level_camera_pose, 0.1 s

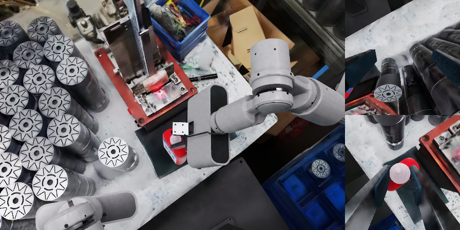R 10 686 149, -46 89 1, 3 0 100, 27. L -163 669 -11, -13 99 3, -98 -12 -17, 88. Camera 863, 0 96 30, 100 0 0
R502672287454589501503500600027 L459667247487599503402488483088

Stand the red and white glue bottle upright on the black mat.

R502673287454589501503500600046 L459667247487599503402488483087
